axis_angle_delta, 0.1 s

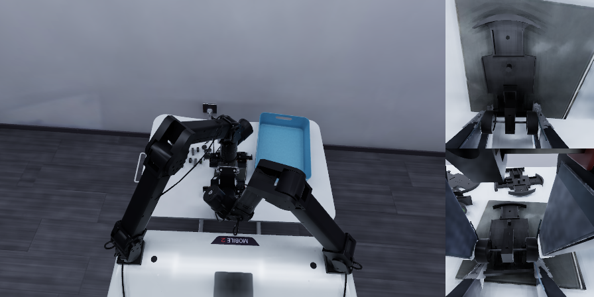R 302 25 14, 91 0 -41, 1 -100 1, 49. L 320 25 35, -4 0 -100, 2 -100 0, 50. Camera -169 36 938, 54 1 -84, 4 -100 1

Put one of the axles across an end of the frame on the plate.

right position: 0.0 0.0 0.0; rotation: -0.36 -0.57 -0.73 0.1; gripper: 4.2
left position: 0.2 0.1 0.0; rotation: 0.40 -0.68 -0.61 0.7; gripper: 3.9
